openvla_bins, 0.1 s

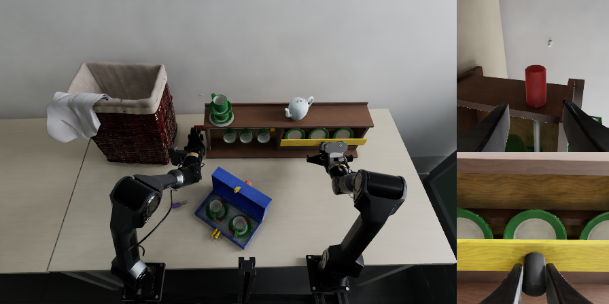R 370 -17 1056, 2 -57 82, 100 -1 -3, 18. L -115 -59 1041, 3 -62 78, -3 -78 -62, 43. Camera 998, -3 -55 -83

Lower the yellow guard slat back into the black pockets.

129 127 128 129 128 128 11 128 128 128 128 128 128 112
